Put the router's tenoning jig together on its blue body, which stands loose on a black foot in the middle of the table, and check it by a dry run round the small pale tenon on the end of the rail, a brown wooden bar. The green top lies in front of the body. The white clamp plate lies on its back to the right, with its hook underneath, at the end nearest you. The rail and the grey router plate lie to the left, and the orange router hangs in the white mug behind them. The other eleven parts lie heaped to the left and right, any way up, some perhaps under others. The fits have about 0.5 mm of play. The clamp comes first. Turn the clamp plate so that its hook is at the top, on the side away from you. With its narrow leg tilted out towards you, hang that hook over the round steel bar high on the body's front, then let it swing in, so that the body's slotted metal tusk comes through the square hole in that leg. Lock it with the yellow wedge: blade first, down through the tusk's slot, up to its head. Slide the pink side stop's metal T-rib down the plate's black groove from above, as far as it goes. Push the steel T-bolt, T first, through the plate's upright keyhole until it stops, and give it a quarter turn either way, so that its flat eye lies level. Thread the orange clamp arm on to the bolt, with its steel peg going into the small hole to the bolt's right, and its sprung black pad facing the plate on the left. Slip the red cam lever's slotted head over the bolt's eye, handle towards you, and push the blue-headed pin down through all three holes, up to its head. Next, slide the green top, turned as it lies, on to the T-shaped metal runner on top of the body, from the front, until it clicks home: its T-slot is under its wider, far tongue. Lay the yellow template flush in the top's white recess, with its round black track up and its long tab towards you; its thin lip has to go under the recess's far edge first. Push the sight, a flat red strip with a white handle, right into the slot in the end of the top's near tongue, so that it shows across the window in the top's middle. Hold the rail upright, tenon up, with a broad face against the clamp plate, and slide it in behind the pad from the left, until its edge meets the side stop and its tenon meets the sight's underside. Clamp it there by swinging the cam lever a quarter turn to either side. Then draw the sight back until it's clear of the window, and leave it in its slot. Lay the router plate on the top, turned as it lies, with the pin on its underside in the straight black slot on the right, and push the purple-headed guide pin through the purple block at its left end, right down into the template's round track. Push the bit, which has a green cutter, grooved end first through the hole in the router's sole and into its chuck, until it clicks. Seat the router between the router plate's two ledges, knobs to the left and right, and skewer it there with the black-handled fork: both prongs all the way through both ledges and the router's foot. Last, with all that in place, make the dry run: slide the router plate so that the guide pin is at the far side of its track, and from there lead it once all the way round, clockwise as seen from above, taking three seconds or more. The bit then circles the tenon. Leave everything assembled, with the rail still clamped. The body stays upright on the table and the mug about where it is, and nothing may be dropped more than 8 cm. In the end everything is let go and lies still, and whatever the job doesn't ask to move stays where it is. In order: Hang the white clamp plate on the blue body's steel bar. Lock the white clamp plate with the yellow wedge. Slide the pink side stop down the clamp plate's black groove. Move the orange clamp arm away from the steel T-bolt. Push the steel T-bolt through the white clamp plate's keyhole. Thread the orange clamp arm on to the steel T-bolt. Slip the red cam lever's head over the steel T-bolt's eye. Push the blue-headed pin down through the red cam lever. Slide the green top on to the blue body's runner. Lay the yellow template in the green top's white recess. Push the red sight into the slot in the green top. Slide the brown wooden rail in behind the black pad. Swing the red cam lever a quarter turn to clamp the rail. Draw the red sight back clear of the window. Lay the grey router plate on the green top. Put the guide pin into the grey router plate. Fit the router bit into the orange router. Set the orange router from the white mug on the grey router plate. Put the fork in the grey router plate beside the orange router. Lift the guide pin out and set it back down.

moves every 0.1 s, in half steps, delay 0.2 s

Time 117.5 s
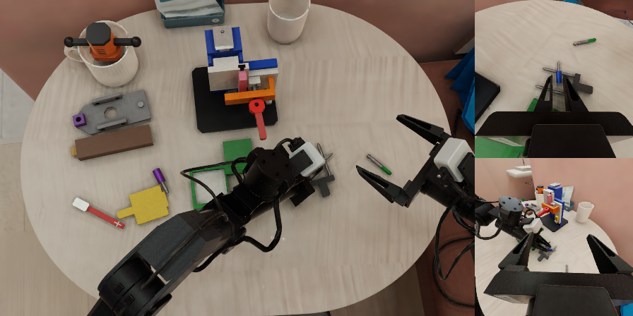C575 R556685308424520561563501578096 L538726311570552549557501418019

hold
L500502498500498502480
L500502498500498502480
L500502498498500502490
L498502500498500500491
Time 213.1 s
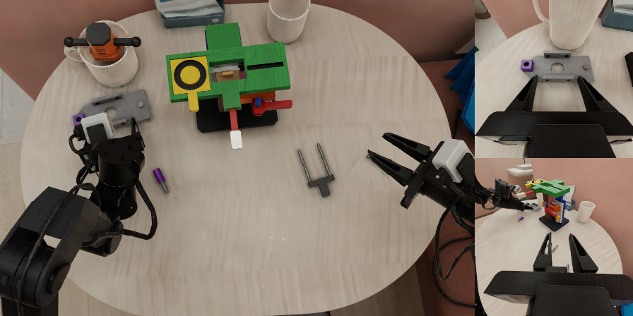C575 R555685307423521560562501578029 L444724328478550584596495527073

L500502498500500502460
L500502498500502502460
L500502498498502500460
L500500500500500500460
hold
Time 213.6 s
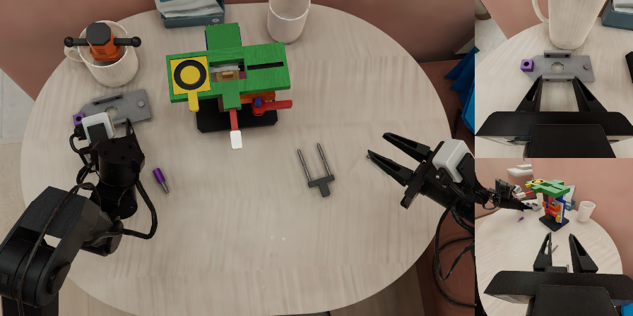C575 R555685307423521560562501578029 L444724328479550584596496527054

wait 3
L502482500
L502466500
L500444502
L500424506
L499392508508504499490
L500374506506508500490
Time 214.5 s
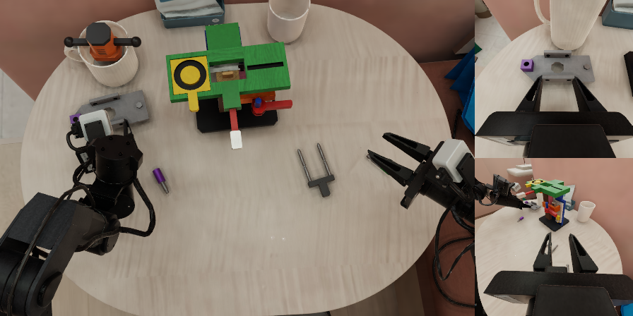C575 R555685307423521560562501578029 L444718327478552582596498527054

L510356505508510499490
L518348505508510499490
L532350504506512500490
L546350507506514500490
L568364508508516501490
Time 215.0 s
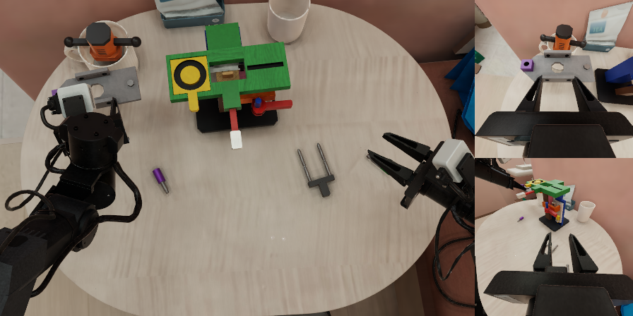C575 R555685307423521560562501578029 L446688327484552584598499519054

L584376507508516501490
L608410509506516500490
L621436512506516498490
L633478513502516500490
L633502513502516502490
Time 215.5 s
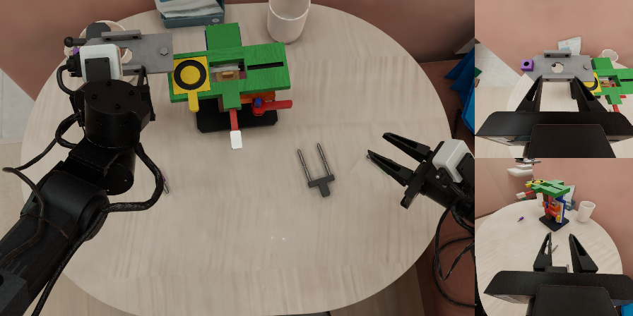C575 R555685307423521560562501578029 L468663329495549587600500506054

L618520510502512500490
L600526509502510500490
L568526506502506500490
L546524505
L522520503
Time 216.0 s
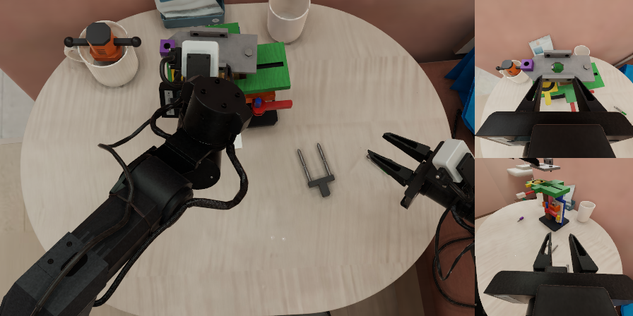C575 R555685307423521560562501578029 L494670331503549587600502495054

L508512503
L502508502
L500508500
hold
hold
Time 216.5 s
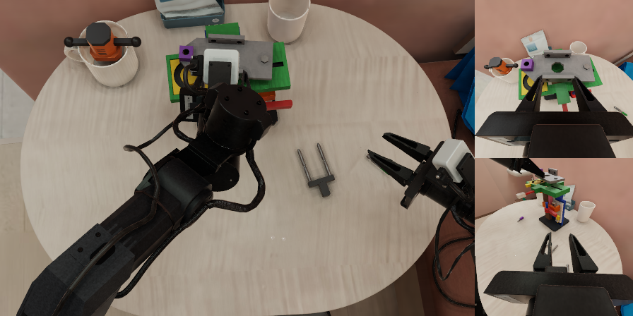C575 R555685307423521560562501578029 L497674331503549587600501495054

L500494502
L500492502
L500494502
hold
L498502500498500498490
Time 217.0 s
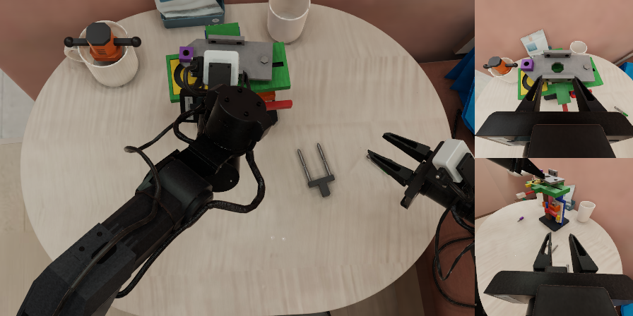C575 R555685307423521560562501578029 L497674331503549587600501496054

L498510498498502496490
L498512498
L496510500
L498504502
L498504500
L498506502
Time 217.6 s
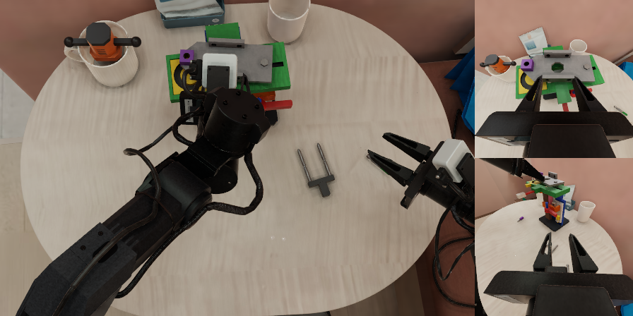C575 R555685307423521560562501578029 L497676331504549587600500495054

L498506502
L500506502
L500508500
L500512502
L500516502
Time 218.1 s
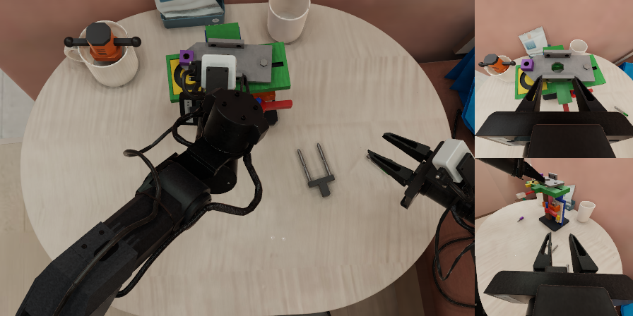C575 R555685307423521560562501578029 L497677331504549587600499495054

L500512502
L500508502
L500506500
L500506500
hold
